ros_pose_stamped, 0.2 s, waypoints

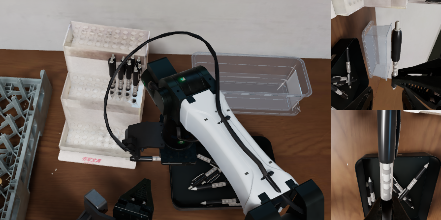R 336 -104 176, 1 -4 -100, 100 -1 1, 9. L 271 -43 167, 92 -34 -18, 19 0 98, 28. Camera 2 -7 879, 53 -10 -84, -4 -100 9
right_pose: {position: {x: 0.3358, y: -0.1037, z: 0.1757}, orientation: {x: 0.710, y: 0.704, z: -0.011, w: 0.020}}
right_gripper: {position: 0.0090}
left_pose: {position: {x: 0.2712, y: -0.0432, z: 0.1675}, orientation: {x: 0.614, y: 0.460, z: 0.351, w: 0.537}}
left_gripper: {position: 0.0278}

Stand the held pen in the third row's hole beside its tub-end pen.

right_pose: {position: {x: 0.3287, y: -0.0991, z: 0.1689}, orientation: {x: 0.677, y: 0.736, z: -0.013, w: -0.001}}
right_gripper: {position: 0.0000}
left_pose: {position: {x: 0.2712, y: -0.0432, z: 0.1676}, orientation: {x: 0.614, y: 0.461, z: 0.350, w: 0.537}}
left_gripper: {position: 0.0275}
